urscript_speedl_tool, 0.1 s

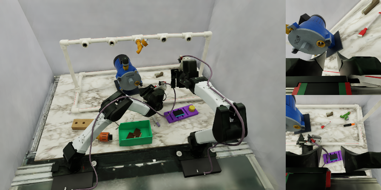R 204 664 791, -12 50 86, 99 0 14, 66. L 4 796 861, -31 2 95, 67 72 20, 40. Camera 886, 0 70 72, 100 0 0

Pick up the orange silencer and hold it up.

speedl(in_tool([0.000, 0.000, 0.000, 0.00, 0.00, 0.00]), a=5) # right
rq_move(60) # right
speedl(in_tool([-0.004, 0.005, 0.001, 0.00, 0.00, 0.00]), a=5) # left
rq_move(137) # left
